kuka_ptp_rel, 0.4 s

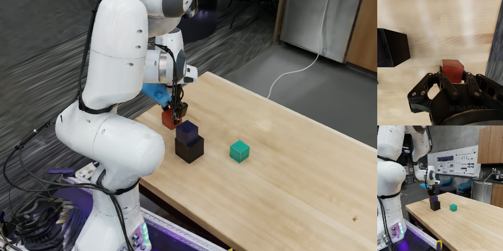R joints 1 18 13 -141 -13 160 42, 462 131 28, 0 1 -100, 29 96 0, 50. Camera -515 -486 969, 67 37 -64, 49 -87 0

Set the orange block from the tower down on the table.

PTP_REL {A1 0.06, A2 0.11, A3 -0.06, A4 0.08, A5 -0.02, A6 -0.01, A7 0.08}
GRIP(88.4)
